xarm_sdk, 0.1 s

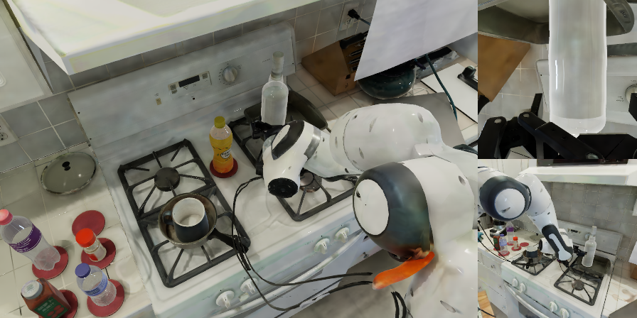R 739 9 160, 93 -20 -31, 21 98 -2, 86. Camera -4 260 959, 60 -11 -79, -18 -98 0
arm.set_servo_cartesian([738.9, 8.6, 160.0, -176.6, 71.8, 171.2])
arm.set_gripper_position(850)

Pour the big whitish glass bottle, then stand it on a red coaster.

arm.set_servo_cartesian([774.7, 0.8, 145.1, -176.2, 71.9, 171.8])
